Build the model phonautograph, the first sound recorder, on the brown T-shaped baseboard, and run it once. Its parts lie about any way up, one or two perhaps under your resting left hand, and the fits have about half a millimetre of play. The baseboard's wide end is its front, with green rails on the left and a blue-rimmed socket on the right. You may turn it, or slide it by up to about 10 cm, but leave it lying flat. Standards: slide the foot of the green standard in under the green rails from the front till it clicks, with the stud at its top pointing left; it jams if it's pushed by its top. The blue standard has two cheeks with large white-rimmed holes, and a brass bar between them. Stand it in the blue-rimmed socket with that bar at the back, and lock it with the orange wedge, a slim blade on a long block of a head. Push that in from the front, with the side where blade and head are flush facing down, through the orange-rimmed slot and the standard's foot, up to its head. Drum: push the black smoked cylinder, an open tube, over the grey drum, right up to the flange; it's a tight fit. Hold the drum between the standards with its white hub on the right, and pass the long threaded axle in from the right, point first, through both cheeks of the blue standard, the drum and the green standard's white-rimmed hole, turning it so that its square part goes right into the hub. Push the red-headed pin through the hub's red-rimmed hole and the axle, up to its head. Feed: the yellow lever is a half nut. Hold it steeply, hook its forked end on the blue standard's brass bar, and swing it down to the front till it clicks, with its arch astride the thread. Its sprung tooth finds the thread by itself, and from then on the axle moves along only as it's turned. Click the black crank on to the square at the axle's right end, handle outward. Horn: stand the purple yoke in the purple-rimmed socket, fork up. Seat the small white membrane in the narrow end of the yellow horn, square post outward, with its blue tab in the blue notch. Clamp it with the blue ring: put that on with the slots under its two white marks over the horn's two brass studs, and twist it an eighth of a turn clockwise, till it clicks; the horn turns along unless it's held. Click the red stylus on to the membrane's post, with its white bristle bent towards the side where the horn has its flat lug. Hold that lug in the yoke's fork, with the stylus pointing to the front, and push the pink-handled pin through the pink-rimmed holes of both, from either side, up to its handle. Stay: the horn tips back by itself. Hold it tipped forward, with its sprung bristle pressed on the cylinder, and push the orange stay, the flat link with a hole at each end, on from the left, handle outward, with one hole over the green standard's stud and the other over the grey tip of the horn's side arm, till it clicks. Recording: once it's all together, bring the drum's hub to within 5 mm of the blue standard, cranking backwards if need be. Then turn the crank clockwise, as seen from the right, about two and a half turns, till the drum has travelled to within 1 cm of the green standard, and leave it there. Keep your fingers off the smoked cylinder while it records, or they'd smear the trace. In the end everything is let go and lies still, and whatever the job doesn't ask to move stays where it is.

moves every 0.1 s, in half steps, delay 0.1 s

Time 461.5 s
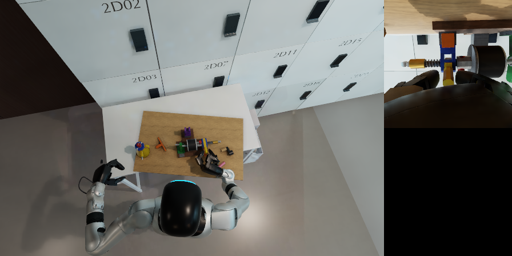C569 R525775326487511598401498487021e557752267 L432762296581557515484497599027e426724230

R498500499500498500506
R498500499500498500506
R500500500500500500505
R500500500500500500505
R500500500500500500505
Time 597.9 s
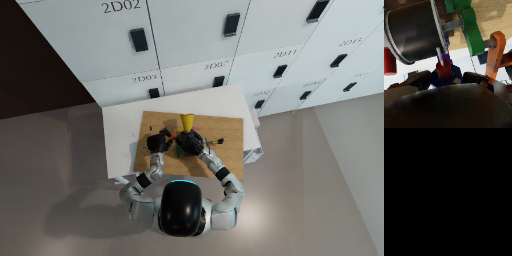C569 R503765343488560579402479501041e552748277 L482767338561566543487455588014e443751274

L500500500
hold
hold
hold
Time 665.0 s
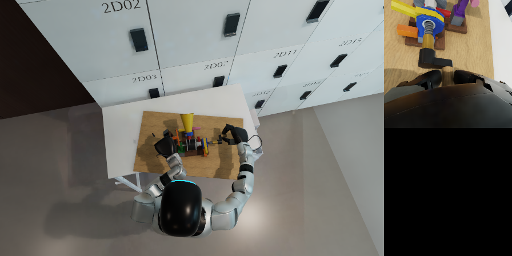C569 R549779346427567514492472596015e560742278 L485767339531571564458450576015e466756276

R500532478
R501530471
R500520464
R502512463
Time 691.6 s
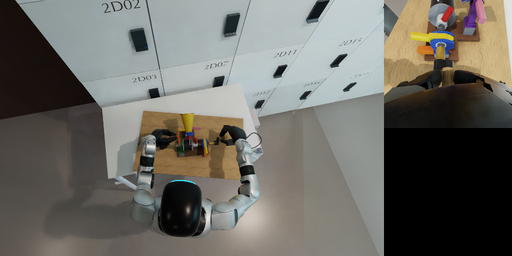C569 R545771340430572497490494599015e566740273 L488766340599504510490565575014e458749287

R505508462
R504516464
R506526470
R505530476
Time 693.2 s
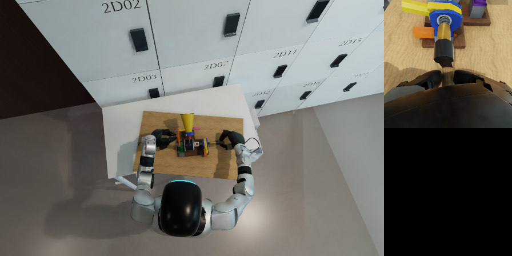C569 R546785340429570497491494599015e561743276 L488766340599504510490565575014e458749287

R501486525
R504482520
R505476513
R504470511
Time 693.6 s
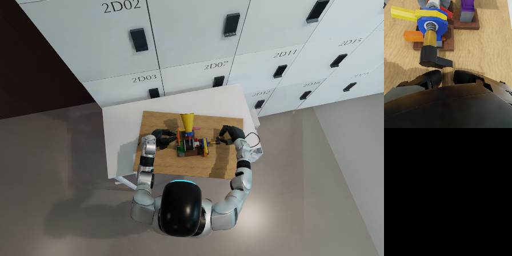C569 R546782345429570497490495599015e559740281 L488766340599504510490565575014e458749287

R505460504
R505458498
R502460487
R502462483
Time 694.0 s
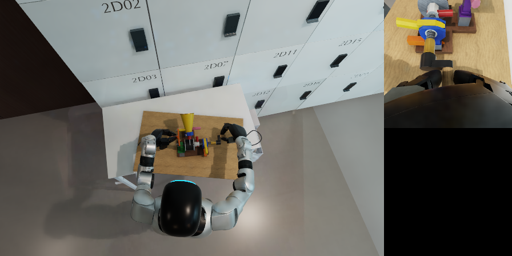C569 R547776345430572497490495599015e562739280 L488766340599504510490565575014e458749287

R498470477
R501480476
R500486478
R499492484
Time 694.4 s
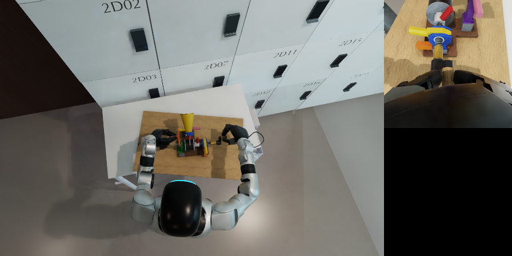C569 R548772341430572498491494599015e566739275 L488766340599504510490565575014e458749287

R498496486
R499500484
R500500482
R501502480
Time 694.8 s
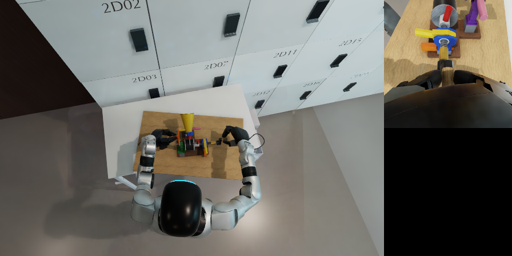C569 R548771339430572498491494599015e567739272 L488766340599504510490565575014e458749287

R500502482
R499502488
R498502495
hold
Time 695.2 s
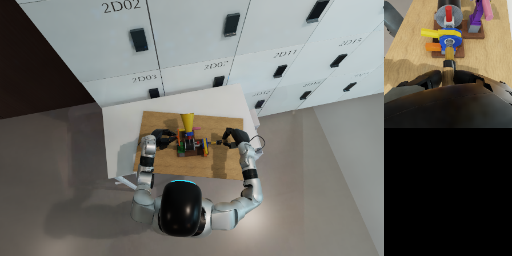C569 R548771337430572497490494599015e568740270 L488766340599504510490565575014e458749287

R499502497
hold
hold
hold
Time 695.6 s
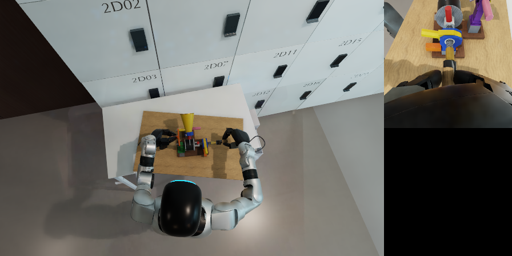C569 R548771336430571497491495599015e568740270 L488766340599504510490565575014e458749287

hold
R500508487
R502514474
R502522470
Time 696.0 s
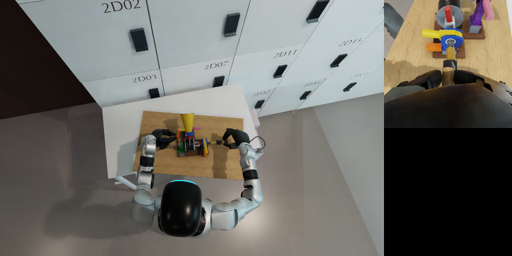C569 R548772335429571497491495599015e569740269 L488766340599504510490565575014e458749287

R502528474
R502532483
R500532491
R500536500
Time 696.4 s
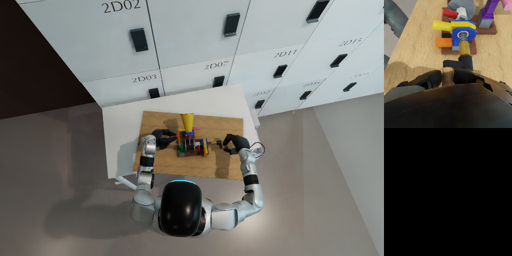C569 R549777330429570497491496600015e569742265 L488766340599504510490565575014e458749287

R501538507
R502538514
R500534522
R501528530
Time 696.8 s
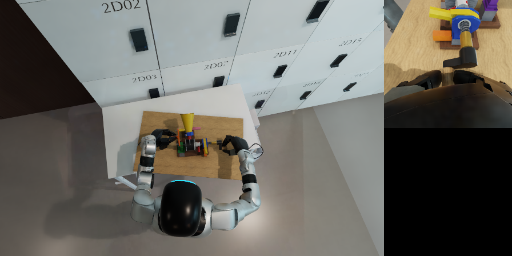C569 R549783332428569497491496600015e567744267 L488766340599504510490565575014e458749287

R502522532
R503514535
R501508538
R501498538
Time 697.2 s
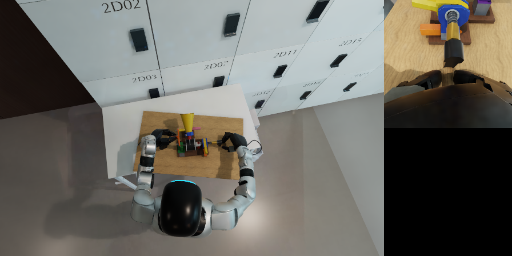C569 R549786337428569497491495600015e562743274 L488766340599504510490565575014e458749287

R502492537
R503484530
R503480526
R502472519
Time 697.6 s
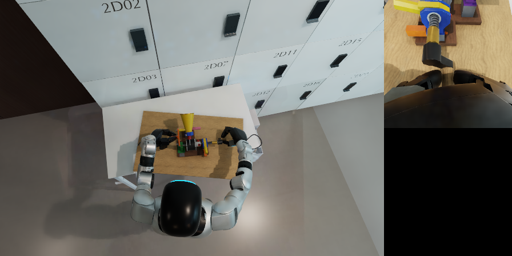C569 R549784344428569498491495599015e558740282 L488766340599504510490565575014e458749287

R503468512
R503458508
R502454505
R500456496
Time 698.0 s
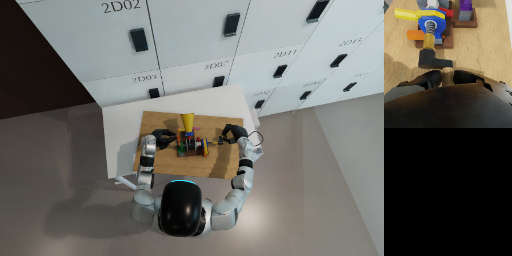C569 R549779345429571496491496599015e560738282 L488766340599504510490565575014e458749287

R502458487
R500466478
R502470472
R502482468
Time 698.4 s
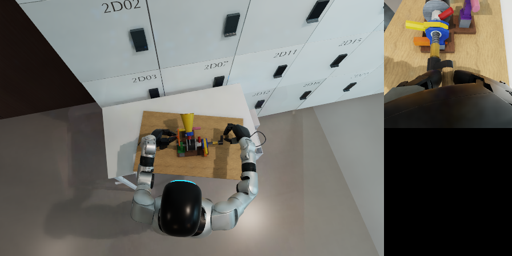C569 R550773342429571498491494599015e565739276 L488766340599504510490565575014e458749287

R501488465
R501500462
R501510462
R498508477
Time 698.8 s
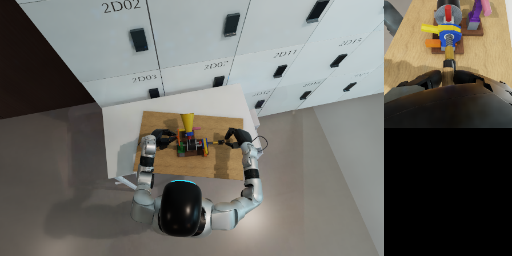C569 R551772336429571498491495599015e569740270 L488766340599504510490565575014e458749287

R499512484
R499512488
R498516486
R498512490
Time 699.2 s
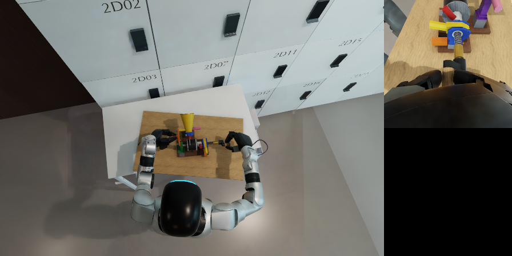C569 R552774332429571497491496600015e570741266 L488766340599504510490565575014e458749287

R497508496
R497508501
R498514499
R500516500
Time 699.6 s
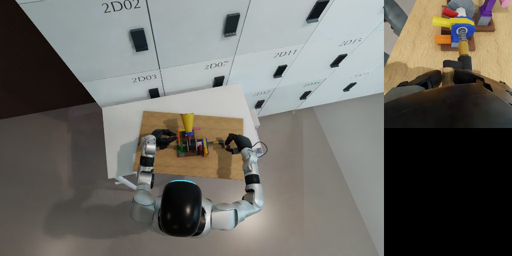C569 R552776331429570497491496600015e570741265 L488766340599504510490565575014e458749287

R498516499
R499508502
hold
hold
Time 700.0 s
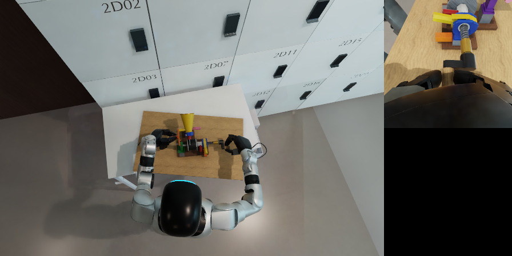C569 R552778331428570497491496600015e569742265 L488766340599504510490565575014e458749287

hold
hold
hold
hold
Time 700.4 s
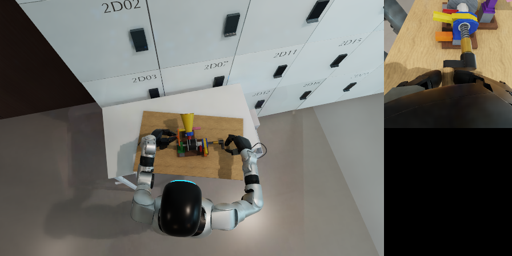C569 R552779331429570497491496600015e569742265 L488766340599504510490565575014e458749287

hold
hold
R500486500
R498472499499500502490
R496464507
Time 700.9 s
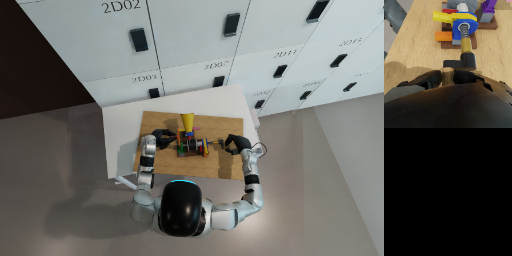C569 R551778331430571497491495599015e569742265 L488766340599504510490565575014e458749287

R497462514
R496468522
R495472529
R495484533
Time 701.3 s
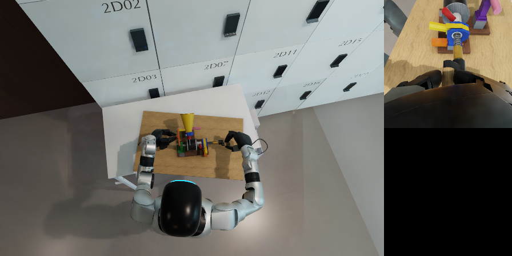C569 R551772334430571497490495599015e569740268 L488766340599504510490565575014e458749287

R496496531
R498506532
R499512533
R498520530
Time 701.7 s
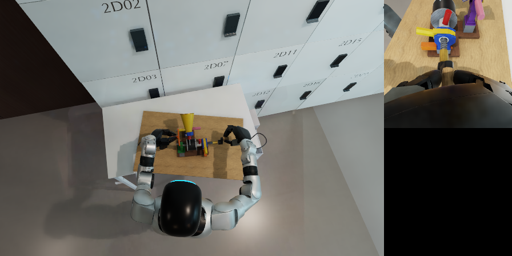C569 R549771341429570497491495599015e566739274 L488766340599504510490565575014e458749287

R498526526
R499532520
R499536515
R499538506
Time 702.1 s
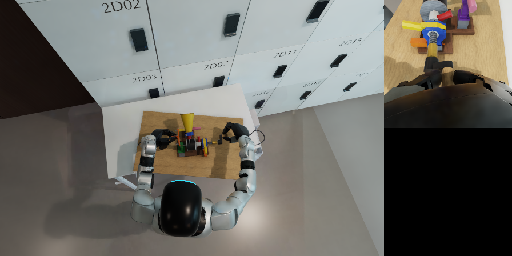C569 R549775345429570497491496600014e562738280 L488766340599504510490565575014e458749287

R498540499
R498536490
R499534484
R500528478
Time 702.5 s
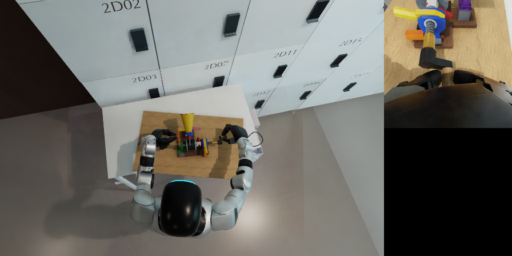C569 R549781345429570497491495600014e559739282 L488766340599504510490565575014e458749287

R501528471
R499518466
R501508465
R502498463
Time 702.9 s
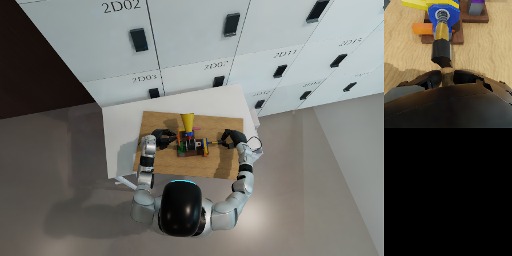C569 R549786339429570496490495599014e561742277 L488766340599504510490565575014e458749287

R503490466
R503484466
R502478468
R502470474
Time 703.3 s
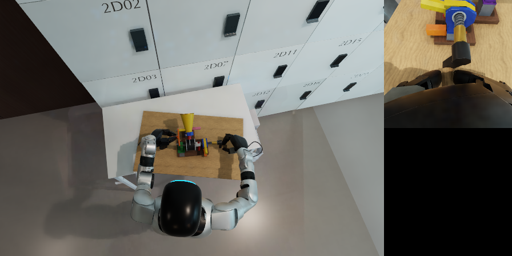C569 R549785334430571497490495599014e565744269 L488766340599504510490565575014e458749287

R499464479
R499462488
R498460495
R498460504
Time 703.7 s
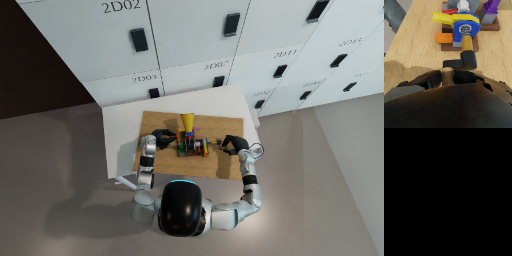C569 R549779331430571497490495599014e568743265 L488766340599504510490565575014e458749287

R498462508
R500466518
R499468524
R500480522
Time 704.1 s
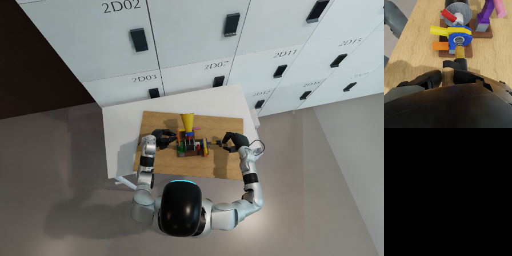C569 R548773333430571497490495599014e569741267 L488766340599504510490565575014e458749287

R501492516
R502498514
R502498514
R501498512
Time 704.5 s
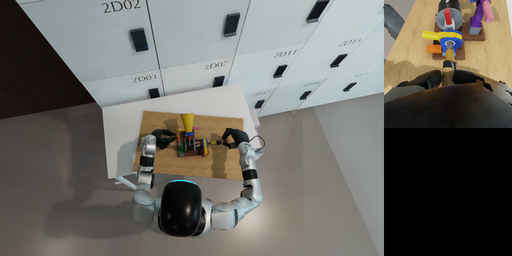C569 R548771337429570497491495599014e568740270 L488766340599504510490565575014e458749287

R502498505
hold
hold
hold
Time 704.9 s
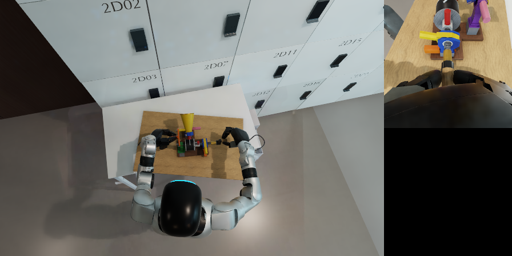C569 R547771338429570496491496599014e567740272 L488766340599504510490565575014e458749287

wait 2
R499500515
R499504529
R497514534
R498522530
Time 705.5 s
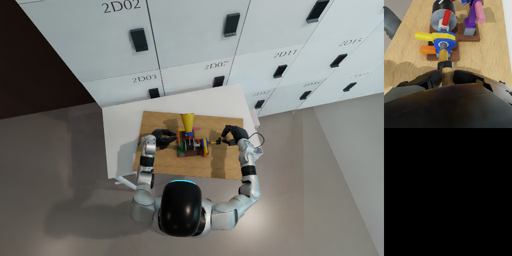C569 R547771341428570496491496599014e566739274 L488766340599503510490565575014e458749287

R501530525
R501534521
R501538512
R502542505
